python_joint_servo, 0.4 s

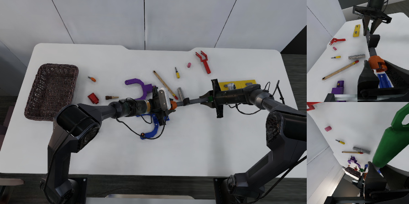R joints -11 108 -56 56 48 18, 364 -237 99, 26 60 -76, -89 -16 -43, 22. L joints -38 122 -63 60 -32 -21, 334 -88 103, 27 -80 -53, -96 -20 -20, 42. Camera -9 15 903, 41 -3 -91, -1 -100 3
right.servo_j([-0.199, 1.880, -0.977, 0.977, 0.830, 0.322])
right.gripper.move(0.022)
left.servo_j([-0.665, 2.134, -1.104, 1.041, -0.567, -0.373])
left.gripper.move(0.042)

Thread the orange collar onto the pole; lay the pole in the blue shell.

right.gripper.move(0.000)
left.servo_j([-0.695, 2.170, -1.172, 1.042, -0.541, -0.411])
left.gripper.move(0.000)
